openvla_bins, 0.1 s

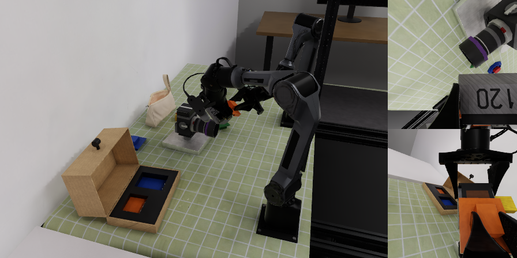R 142 -88 1209, -78 34 -52, -57 -73 37, 26. L 69 -58 1158, -1 45 89, -56 -74 37, 68. Camera 745, 0 -86 -52

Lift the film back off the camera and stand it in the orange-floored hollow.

127 128 127 127 127 129 0 128 128 128 128 128 128 69
